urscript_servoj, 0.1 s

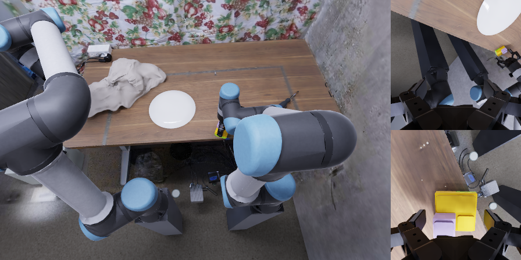R joints -179 -92 142 -140 -90 116, 339 -108 45, 1 0 -100, -91 42 -1, 85. L joints -153 -71 72 -51 -111 7, 388 500 322, -37 -59 -72, 55 -76 35, 84. Camera -188 48 968, 50 -1 -87, -7 -100 -2
servoj([-3.1154, -1.5991, 2.4699, -2.4489, -1.5698, 2.0312]) # right
rq_move(0) # right
servoj([-2.6686, -1.2355, 1.2516, -0.8878, -1.9385, 0.1174]) # left
rq_move(2) # left

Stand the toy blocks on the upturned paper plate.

servoj([-3.1126, -1.5527, 2.4774, -2.4883, -1.5703, 2.0445]) # right
rq_move(1) # left
